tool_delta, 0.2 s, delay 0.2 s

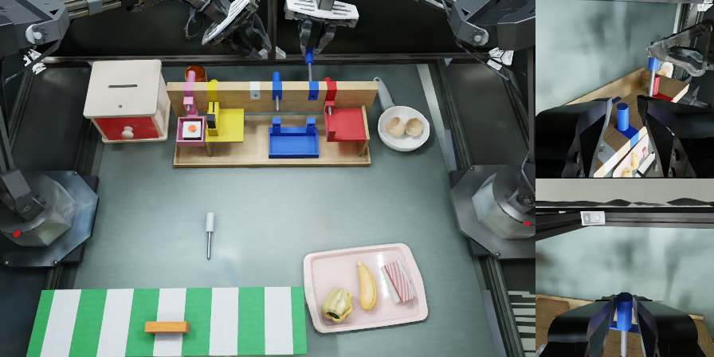R 97 658 644, -18 98 -12, 98 18 2, 16. L -8 625 615, 73 67 -11, 68 -73 0, 24. Camera 770, 0 90 44, 100 -1 0

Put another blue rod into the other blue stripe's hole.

R497499497501500500484 L500500500500500500499
